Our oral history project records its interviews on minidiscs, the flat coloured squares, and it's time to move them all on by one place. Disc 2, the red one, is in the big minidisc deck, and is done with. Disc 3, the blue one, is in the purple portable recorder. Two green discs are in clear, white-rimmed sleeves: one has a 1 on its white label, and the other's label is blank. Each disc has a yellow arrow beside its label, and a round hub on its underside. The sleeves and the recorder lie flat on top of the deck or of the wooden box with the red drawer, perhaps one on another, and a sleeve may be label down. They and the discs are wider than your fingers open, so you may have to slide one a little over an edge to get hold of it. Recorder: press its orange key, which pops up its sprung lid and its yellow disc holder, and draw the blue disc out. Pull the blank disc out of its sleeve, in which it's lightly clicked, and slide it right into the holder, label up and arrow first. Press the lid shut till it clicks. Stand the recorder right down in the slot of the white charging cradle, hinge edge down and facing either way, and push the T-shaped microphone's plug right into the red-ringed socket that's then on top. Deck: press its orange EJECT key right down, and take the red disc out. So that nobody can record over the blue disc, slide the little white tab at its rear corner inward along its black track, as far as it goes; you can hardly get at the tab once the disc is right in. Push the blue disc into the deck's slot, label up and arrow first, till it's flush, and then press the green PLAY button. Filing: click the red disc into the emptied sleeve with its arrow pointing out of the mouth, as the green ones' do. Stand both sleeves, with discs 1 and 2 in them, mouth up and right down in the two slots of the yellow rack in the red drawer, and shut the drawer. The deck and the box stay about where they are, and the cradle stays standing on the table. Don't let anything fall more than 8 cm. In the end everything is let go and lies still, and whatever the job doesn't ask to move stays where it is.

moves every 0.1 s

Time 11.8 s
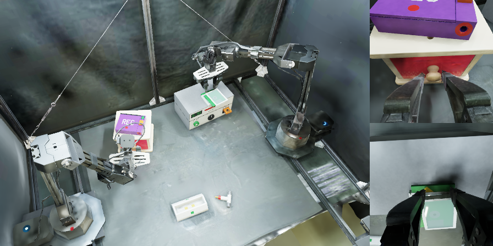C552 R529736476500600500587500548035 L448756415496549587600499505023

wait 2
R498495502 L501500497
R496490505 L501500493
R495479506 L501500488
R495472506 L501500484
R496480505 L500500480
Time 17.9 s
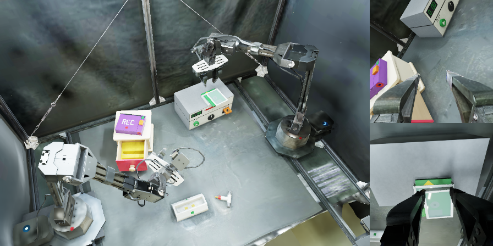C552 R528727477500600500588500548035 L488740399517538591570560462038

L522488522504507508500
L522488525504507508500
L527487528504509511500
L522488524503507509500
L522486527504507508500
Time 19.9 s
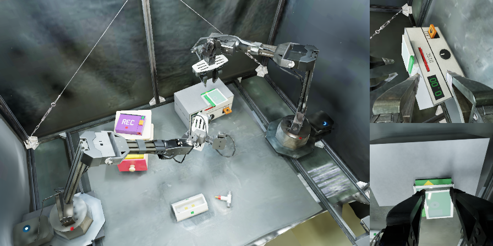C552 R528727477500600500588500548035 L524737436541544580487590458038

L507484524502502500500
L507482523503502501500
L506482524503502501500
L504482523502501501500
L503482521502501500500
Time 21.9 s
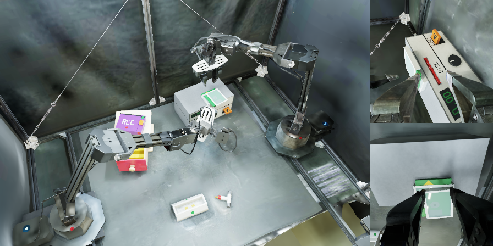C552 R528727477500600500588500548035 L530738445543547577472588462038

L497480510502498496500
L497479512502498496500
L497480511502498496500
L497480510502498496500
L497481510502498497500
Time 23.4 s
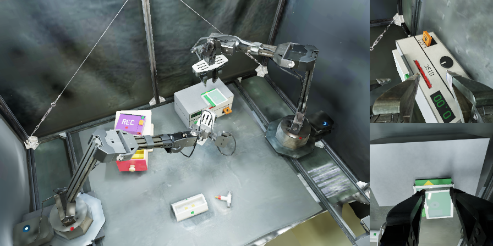C552 R528727477500600500588500548035 L529743444542549576469587461038

L501491502
L500488504
L500487504
L500486504
L500486504
L500486504
L500486504
L500488504
L500488504
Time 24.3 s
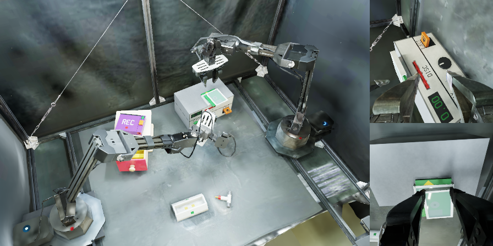C552 R528727477500600500588500548035 L530744444542549576469587461038

L500489503
L500488503
L500489503
L500489503
L500489503
L501490502
L501492502
L501494502
L501494502
L501494502
L500494502
L500494502
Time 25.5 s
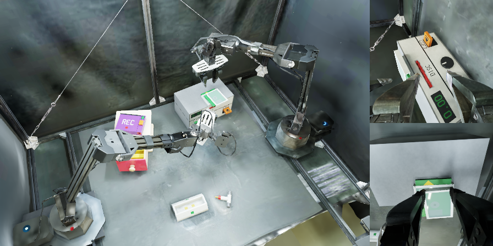C552 R528727477500600500587500548035 L530743444543548576470587462038

L501496502
L500497502
L500497502
L500497502
L500497502
L500497502
L500497502
L500498502
L499498502
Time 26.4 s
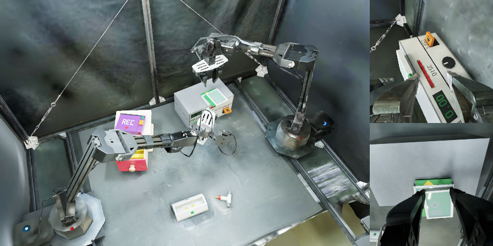C552 R528727477500600500587500548035 L530742444543548576471588462038

L499499501
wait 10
L498492506503498497500
L497480511506495494500
L495475515508494492500
L497471515509494491500
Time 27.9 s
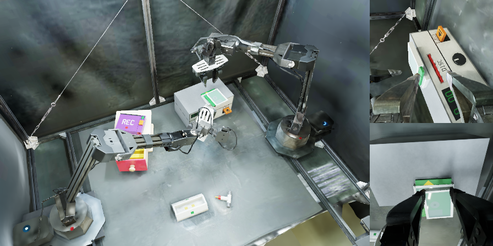C552 R528727477500600500587500548035 L529736447542540581480592466038

L498479511506497494500
L500489505504499498500
L501495502
L501497501
L502498499
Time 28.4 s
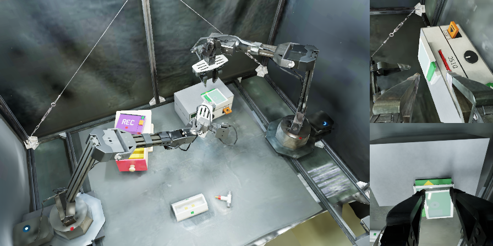C552 R528727477500600500587500548035 L528732450542535584483594469038

L502498499
L502499499
hold
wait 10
L501504501506500496500
L502505502513500492500
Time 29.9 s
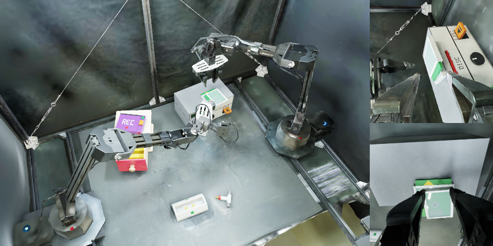C552 R528727477500600500587500548035 L529729451543528586490596474038

L502514501517501493500
L503521498519502495500
L504520500516503496500
L506519501513502498500
L504515504507501500500
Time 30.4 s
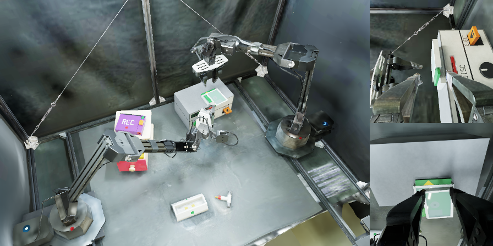C552 R528727477500600500587500548035 L531733452546503589501600496038

L504511507503501501500
L503507510
L502507512
L501508512
L501509511
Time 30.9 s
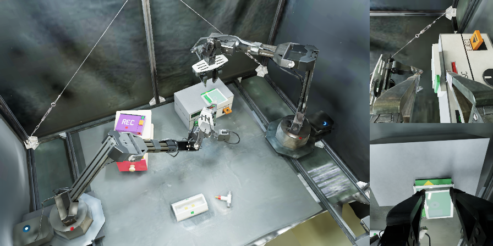C552 R528727477500600500587500548035 L533733455547501588502600498038

L501508509
L500507510
L500508510
L499508509
L498508507
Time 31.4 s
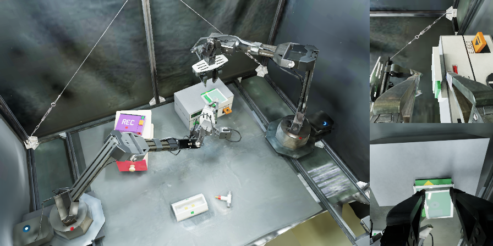C552 R528727477500600500587500548035 L535733457547501588502600498038

L497507505
L497509504
L496509503
L496509503
L496509503
L496509503
L496509503
L496509503
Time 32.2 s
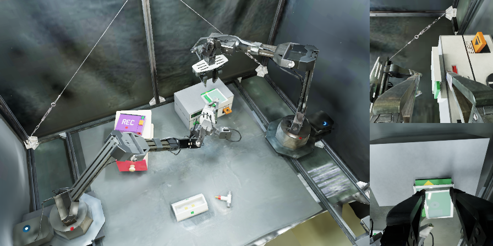C552 R528727477500600500587500548035 L535734458547501588501600498038

L497506502
L498505502
L498503502
L499503501
hold
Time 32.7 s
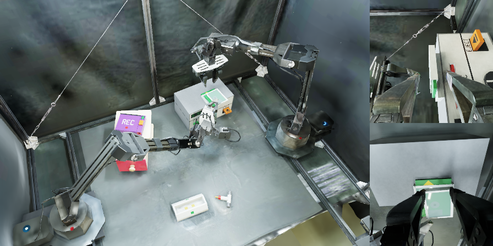C552 R528727477500600500587500548035 L534735458547502588500600498038

L499502501
hold
hold
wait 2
L500499500500500500463
L500499500500500500463
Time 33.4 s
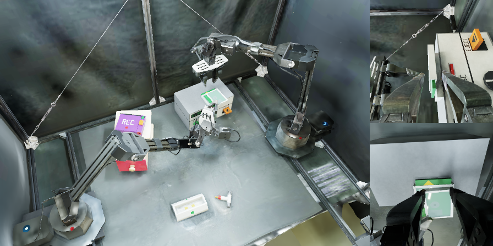C552 R528727477500600500587500548035 L534735459547502588500600498017

L500499500500500500477
L499500500500500500491
L499501500500500500491
L500500499500500500492
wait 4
L500493495
L500488490
L498482479
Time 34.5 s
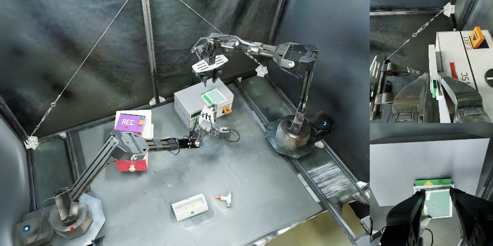C552 R528727477500600500587500548035 L533735458546503589498600498010

L495478468
L496473461
L497473462
L497475467
L498481479
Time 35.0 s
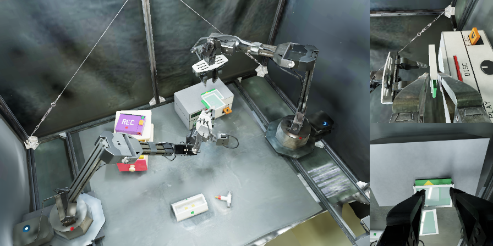C552 R528727477500600500587500548035 L530729446546503589498600497010

L498483483
L498484483
L499483482
L501485482
L501486484
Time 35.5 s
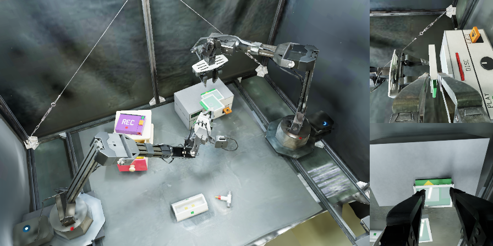C552 R528727477500600500587500548035 L529727442545503589499600497010

L501487485
L500486485
L500486485
L501487488
L502490490
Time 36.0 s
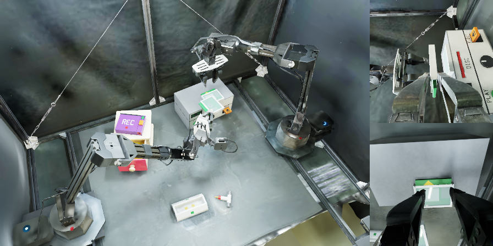C552 R528727477500600500587500548035 L528725439545503589499600497010

L503490492
L503491493
L503491493
L503491493
L503491493
L503491493
L503491493
L503492494
L502495496
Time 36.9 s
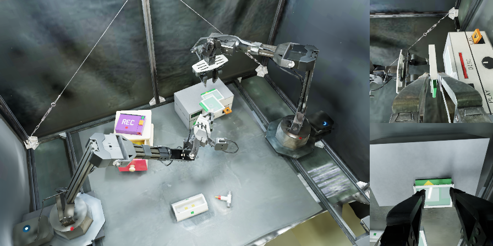C552 R528727477500600500587500548035 L528723438546502589500600498010

L500497498
L500498499
hold
hold
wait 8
R492493510500500500507 L490500497502505505492
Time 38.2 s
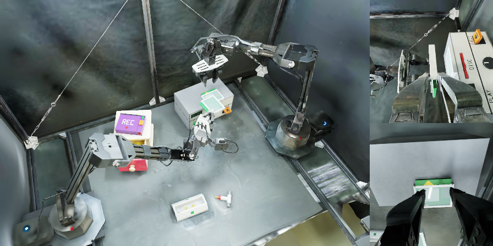C552 R527727478500600500587500548036 L528723437547502588498600499010

R486486520500500500507 L481499494505511511492
R487497518500500500505 L474499493506514514492
R492512513 L468501497506514516492
R496513505 L467502498506513516492
R497507502 L468503497507514516492
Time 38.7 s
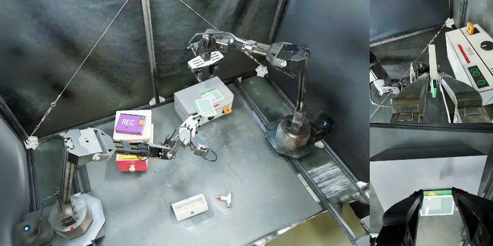C552 R523727483499600500588500548041 L518721432565506576478597512010

R500504500 L469505495506514516492
R501504500 L469506495506514517492
R501503500 L469506495506514517492
R501503500 L468507495506514517492
R501503500 L467509495505514518492
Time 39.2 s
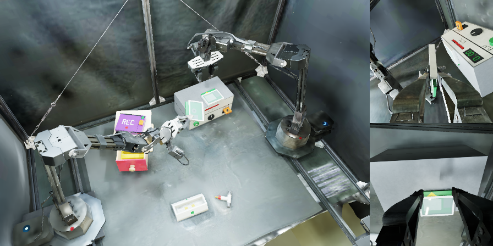C552 R523727483499600501588501548041 L506720427579515560461587530010

R501503500 L468509495506514518492
R501503500 L468510496506513518492
R501502500 L468510496506513518492
R501502500 L468510496506513518492
R501502500 L467511496506513519492
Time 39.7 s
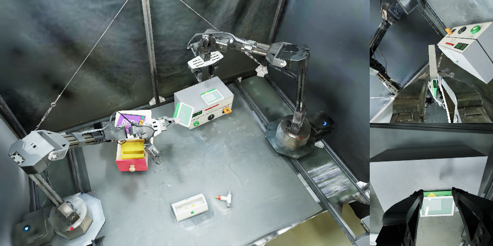C552 R523727483499600500588500548041 L495719424585528545451573548009

R501502500 L467511496506514519492
R501502500 L467512496506514518492
L468510496506514518492
L469507498506513517492
L470505499506513517492
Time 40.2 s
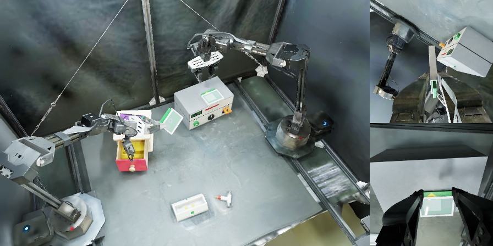C552 R523728483500600500588500548041 L480721418583548527448551569009

L469504500506513517492
L469503500506513516492
L469503500506513516492
L470504500506513516492
L470503501506513516492
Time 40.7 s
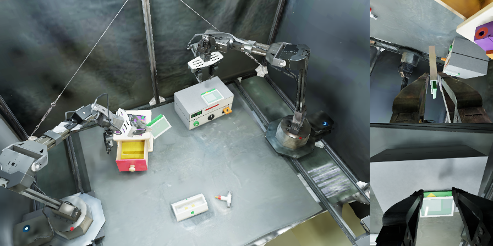C552 R523728483500600500588500548041 L467721414574566515457529585009

L470502501506513516492
L470502500506513516492
L469502500506513516492
L470503500506513516492
L470502501506513515492
